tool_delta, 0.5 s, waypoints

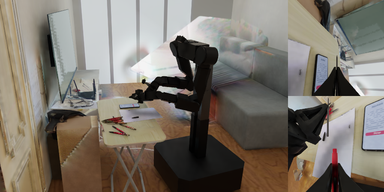R 24 707 1935, -50 50 -71, -34 64 69, 9. L -100 687 1854, -86 24 44, -3 -90 44, 3. Camera 803, 0 34 94, 100 0 0

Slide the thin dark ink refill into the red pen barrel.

R506497503500500499491 L497499500500500499497
